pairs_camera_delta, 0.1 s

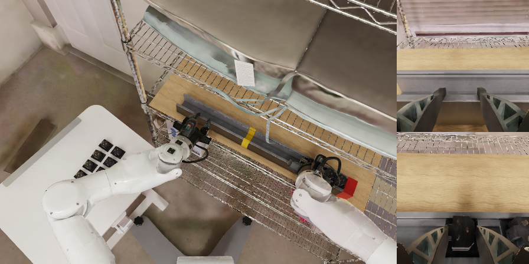R 389 117 1018, 35 -25 90, 86 46 -21, 30. L 18 -46 1093, 44 -56 70, 87 44 -20, 44. Camera 1206, 2 -43 -90

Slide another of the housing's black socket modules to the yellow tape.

R: position x=-31 y=-17 z=+7 rotation rx=+0.1 ry=-0.3 rz=+0.0 grip=-1 | L: position x=-3 y=+10 z=+12 rotation rx=-1.7 ry=-1.0 rz=+0.4 grip=+1
